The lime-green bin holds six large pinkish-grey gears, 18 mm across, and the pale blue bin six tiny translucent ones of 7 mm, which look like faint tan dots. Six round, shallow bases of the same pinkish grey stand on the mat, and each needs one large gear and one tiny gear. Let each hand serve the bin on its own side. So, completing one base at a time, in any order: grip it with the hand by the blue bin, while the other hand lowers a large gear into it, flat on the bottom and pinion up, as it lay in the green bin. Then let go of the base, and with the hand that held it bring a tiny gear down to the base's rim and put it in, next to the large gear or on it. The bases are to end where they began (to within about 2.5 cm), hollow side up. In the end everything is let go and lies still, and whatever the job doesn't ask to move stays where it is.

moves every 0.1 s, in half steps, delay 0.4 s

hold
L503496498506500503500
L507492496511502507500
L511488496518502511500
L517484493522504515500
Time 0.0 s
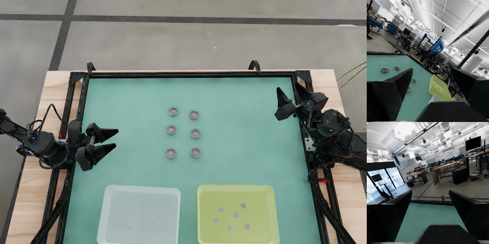C566 R583704373459497591587530540080 L447699326596488524511439422080

L521484493526506517500
L527484491530506520500
L534486490533508522500
L540486489535510526500
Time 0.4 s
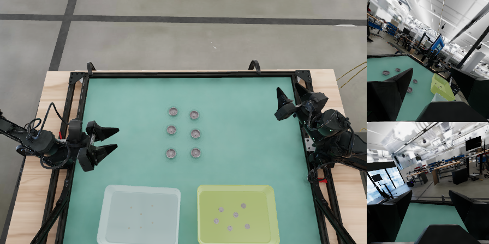C566 R583704373459497591587530540080 L449697325597492522514448416080

L550490490536512530500
L555494492536512530500
L563500497534514531500
L569508500533518534500
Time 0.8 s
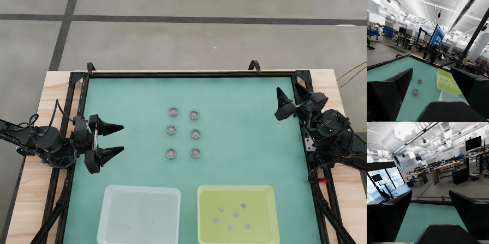C566 R583704373459497591587530540080 L456694324599503516516470406080

L574514509530520536500
L579522513526522534500
L581528521522524531500
L581536530518526531500
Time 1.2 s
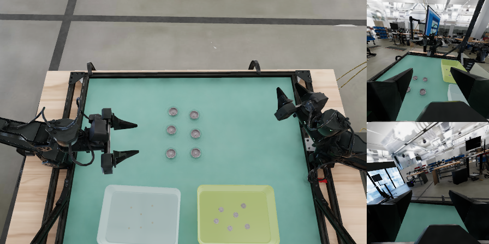C566 R583704373459497591587530540080 L468694323597524509510497401080

L579546538515526531500
L574550545510526526500
L569558553506526522500
L563562559500526521500
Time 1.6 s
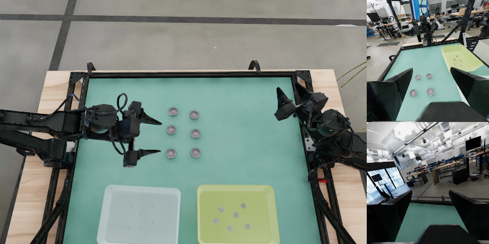C566 R583704373459497591587530540080 L484700327589546499492513401080

L558564562498526517500
L549566566493524513500
L540568567492522509500
L531566567491520505500
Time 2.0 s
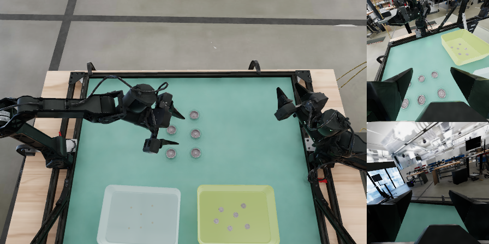C566 R583704373459497591587530540080 L498711338579560486473513405080

L525564564490516503500
L517560562489514501500
L512556558488512500500
L506550552489510497500
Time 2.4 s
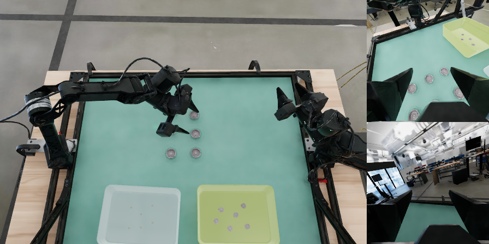C566 R583704373459497591587530540080 L506725351571564471458506410080

L503542542491508496500
L502534531494506497500
L499524523496504498500
L499516514
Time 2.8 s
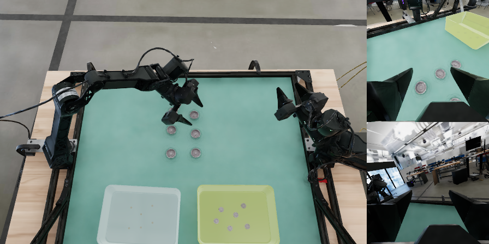C566 R583704373459497591587530540080 L509736363569561460450499413080

L499506507
hold
hold
hold
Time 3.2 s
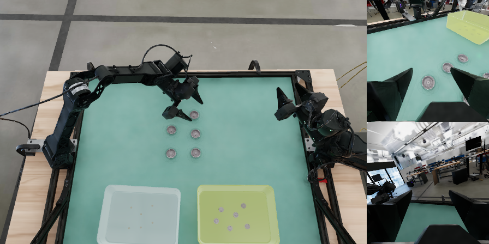C566 R583704373459497591587530540080 L509741368569558456448497415080

hold
R497500499501500497500
R494498497501496493500
R487494493501494486500
R479492491502490476500
R468490488505486468500
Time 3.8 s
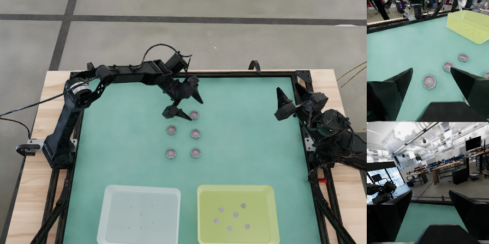C566 R583704373459497591587530540080 L509741368569558456448497415080

R462488485506482462500
R453488478508478457500
R449488474509474451500
R444488470512470445500
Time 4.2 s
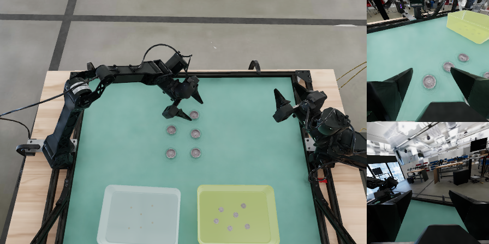C566 R579702372453502588587516546080 L509741368569558456448497415080

R437490466515464441500
R431492459517460437500
R428494454519456436500
R425500448521452435500
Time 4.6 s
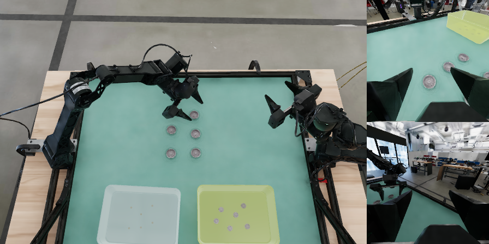C566 R569699367441515579578485561080 L509741368569558456448497415080

R422502443524448436500
R420508432528444436500
R422514427529440438500
R424518419529436438500
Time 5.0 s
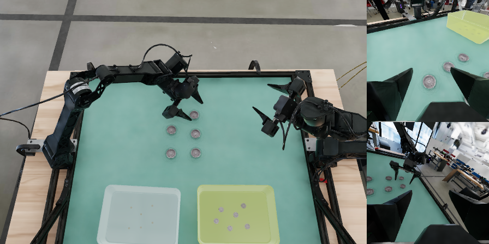C566 R555698358431535563542449575080 L509741368569558456448497415080

R428526414528432440500
R433530407529430442500
R439538404529428445500
R446542397526426449500
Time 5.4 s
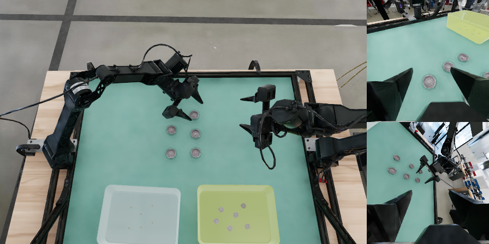C566 R538702344431559541481430569080 L509741368569558456448497415080

R455548397525426451500
R464548396525424454500
R473552396521426456500
R482556400518428458500
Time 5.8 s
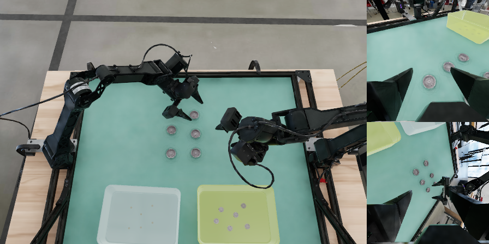C566 R526709325442579521428439532080 L509741368569558456448497415080

R491556402515432462500
R498556407513436465500
R504554413512438468500
R509552419508442470500
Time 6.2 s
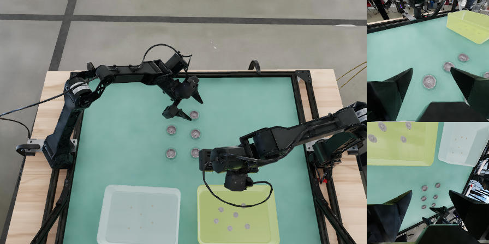C566 R520720305463592508408465482080 L509741368569558456448497415080

R514550428508448473500
R515546437505454476500
R515540445504458479500
R516534454502466483500
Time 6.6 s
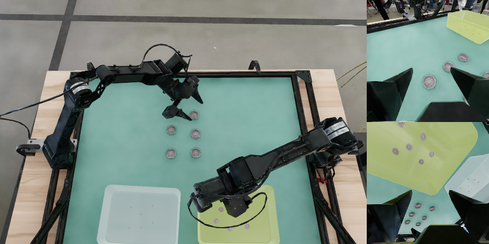C566 R521731287483599503419488442080 L509741368569558456448497415080

R515526466501474486500
R511520475501480490500
R506512485502488495500
R503506494501494497500
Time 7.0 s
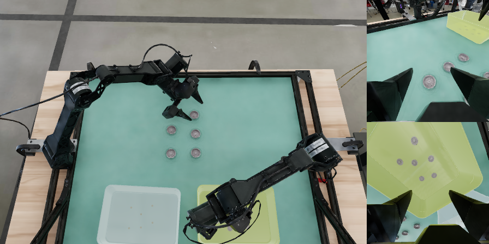C566 R524739276498600503439501421080 L509741368569558456448497415080

hold
hold
hold
hold
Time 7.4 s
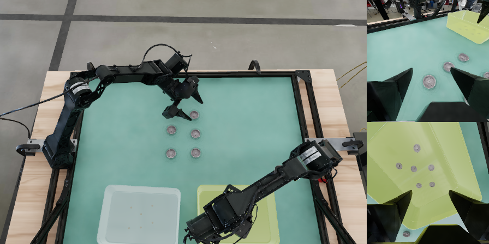C566 R525742273503600503446504416080 L509741368569558456448497415080

R498510497500500500460
R495518496500500500460
R495524496500500500460
R496524498500500500480
R498524497500500500491
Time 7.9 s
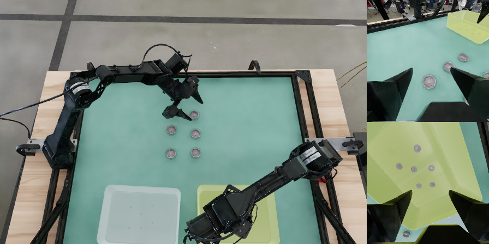C566 R525742273503600503446504416068 L509741368569558456448497415080

R496524498
R496524498
R496524498
R499524498
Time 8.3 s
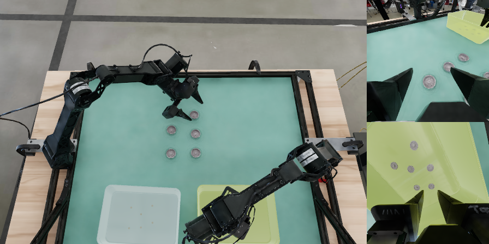C566 R524747272503600503446504416028 L509741368569558456448497415080

R500522500
R500518500
R502514499
R500512500
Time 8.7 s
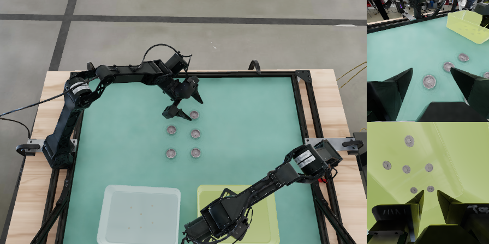C566 R524751272503600503446504416028 L509741368569558456448497415080

R500512500
R501510502500500500484
R501508502500500500484
R504506502502500499490
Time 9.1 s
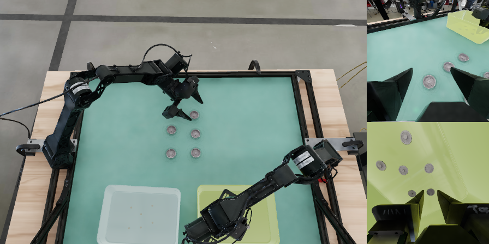C566 R524754272503600503446504416027 L509741368569558456448497415080

R505502504502500496495
R503490505502500496495
R502478503502500499495
R500464516500500500505
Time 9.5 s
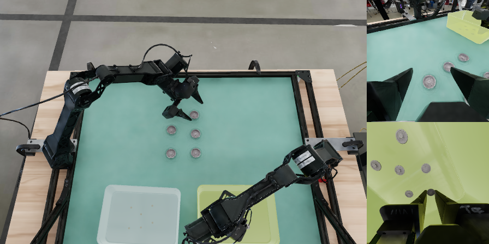C566 R523754270501600501446501416016 L509741368569558456448497415080

R496452530
R491442560
R489438582
R489438594
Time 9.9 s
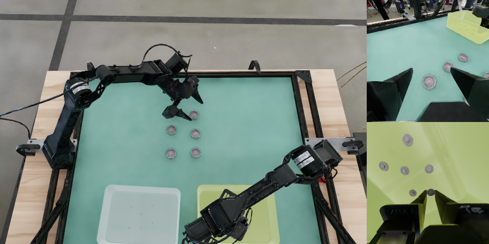C566 R524751272503600503446504416017 L509741368569558456448497415080

R488442589
R491450574
R492460560
R496480530
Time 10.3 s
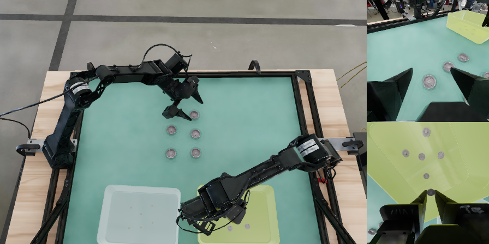C566 R521739287503600502446503416017 L509741368569558456448497415080

R499494510
hold
hold
hold
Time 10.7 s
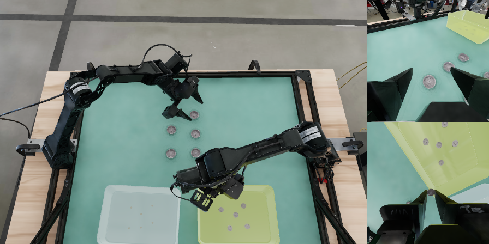C566 R520731299503600502446504416017 L509741368569558456448497415080

hold
L498526505
L493572513
L490586515
L494550510
L499510503
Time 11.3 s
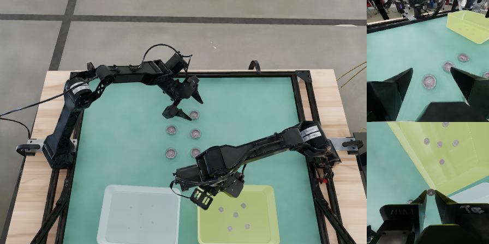C566 R520731298503600502446503416017 L509742368569558456448497415080

hold
hold
hold
R492502514
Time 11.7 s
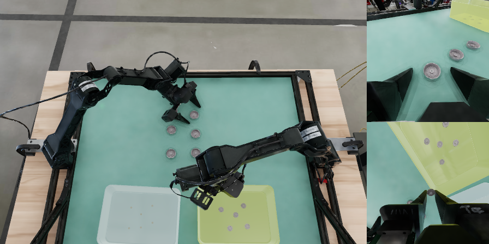C566 R520731298503600502446503416017 L508753370569558456448497415080

R474512551501500506500
R454520602502500512500
R442532650503500517500
R449534685506500519500
R465536706511500519500
R485532709514500517500
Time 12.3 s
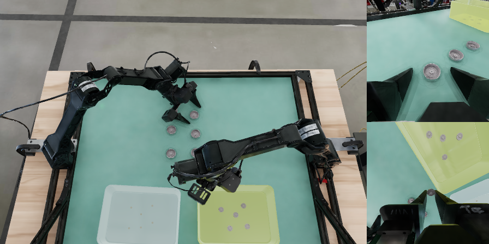C566 R515733308500600502446501416017 L508753370569558456448497415080

R504528691517500513500
R514522651515500510500
R513514592510500506500
R506504536
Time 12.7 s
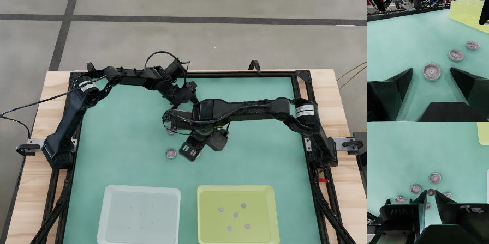C566 R508740347487599507446498416017 L508753370569558456448497415080

R500500504
hold
hold
hold
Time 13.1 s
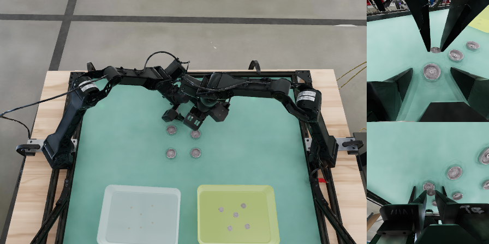C566 R511743368482597513446501416017 L508753370569558456448497415080

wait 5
R499504503 L499502498498500501460
R498506501 L499502498498500501460
R498508504 L500500500500500500460
R498508504 L500502500500500500477
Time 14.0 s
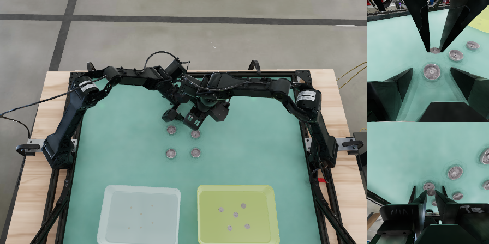C566 R511743368482597513446501416017 L508753370569558456448497415080

R494514506 L500502500500500500489
R491516508 L500500500500500500490
R490520510 L500500500500500500490
R489520509 L500500500500500500490
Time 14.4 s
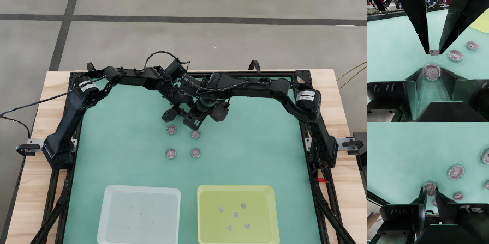C566 R510744368482597513446501416017 L508753370569558456448497415035

R492522509
R492524507
R496524505
R497524502
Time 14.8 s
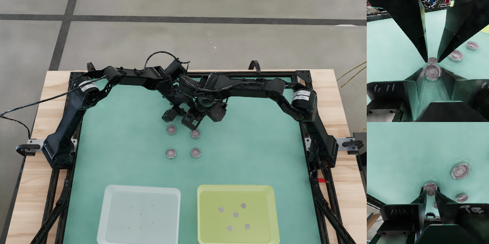C566 R509748370482597513445502416017 L508753370569558456448497415035

R498514501500500500514
R500506500
R501500497499500498496
R504498500
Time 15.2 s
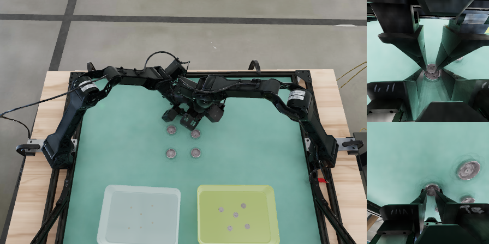C566 R507752371482597514445502416017 L508753370569558456448497415035

R502486499
R502476499
R502476492501500502512 L500500500500500500514
R503480485501500502512 L500498500500500500513
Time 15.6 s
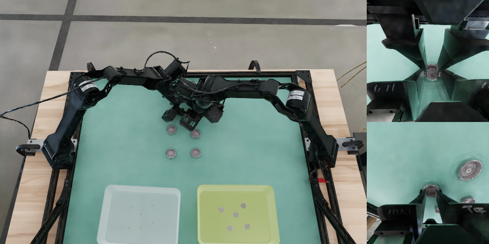C566 R507752371482598513446502416017 L508753370569558456448497415035

R507478475500500500508 L498486497502500503510
R507470471 L496474493504500507500
R512460456 L484460472508500514500
R513454442 L473452453512500516500
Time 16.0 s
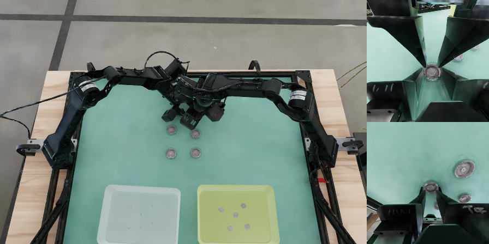C566 R508748370482597514446502416027 L508753370569558456448497415046

R517446428 L461446430513500518470
R518438423 L455440420511500519470
R519436420 L452438415511500519481
R519436420 L451436413513500518500
